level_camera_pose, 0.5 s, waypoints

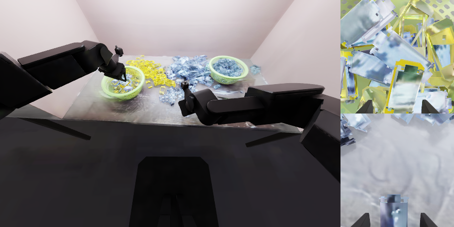R 79 408 255, -13 93 35, 94 -1 35, 40. L -265 356 417, 5 96 26, 95 4 -30, 40. Base. Camera 441, 0 87 49, 100 0 0
R520602314487593535594499535040 L434589354505596526595504470040 B500500500

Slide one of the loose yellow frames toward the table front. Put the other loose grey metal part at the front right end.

R532597324488585552596496528041 L445585356496598522598508480034 B500500498
